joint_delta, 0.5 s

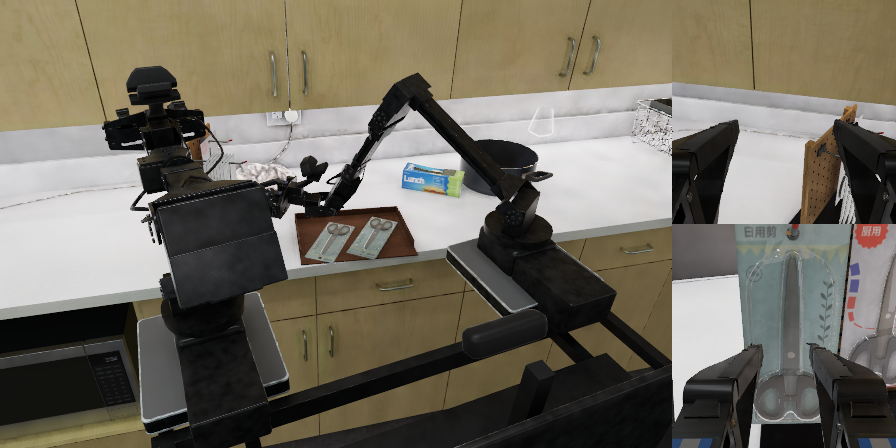R joints 34 55 5 154 67 -168, 476 118 180, 54 84 8, 84 -54 2, 32. L joints 4 -55 68 0 -16 1, 294 312 466, 100 7 5, 7 -100 0, 65. Camera -591 313 747, 79 -32 -53, -37 -93 0

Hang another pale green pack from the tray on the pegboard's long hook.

R383400631261468485502
